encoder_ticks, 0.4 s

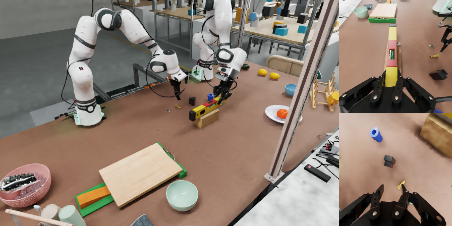R joints 84 22 -13 -126 33 160 -4, 202 50 84, -2 27 -96, 74 -65 -19, 59. L joints -27 17 -8 -130 -66 153 115, 460 153 117, 2 -57 -82, -100 -1 -2, 33. Camera 1270 -850 857, -67 51 -55, 61 79 -1
2998,2300,1905,614,2423,3868,1997,59,1746,2239,1956,568,1292,3788,3351,33

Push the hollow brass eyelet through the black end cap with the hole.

3203,2307,1732,597,2270,3832,2420,59,1746,2239,1956,568,1292,3788,3351,0
